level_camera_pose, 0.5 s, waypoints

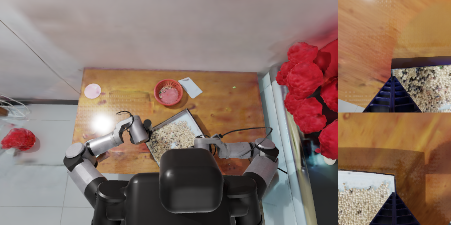R 207 1162 170, 24 93 26, 54 10 -83, 2. L -136 1159 211, -3 100 7, 87 -1 48, 3. Camera 1231, 1 95 31, 100 -1 0
R552790293524593526554510417002 L466790303497600507587499548003

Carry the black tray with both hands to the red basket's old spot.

R561790288529593520537509407000 L478790316498600507596500530000
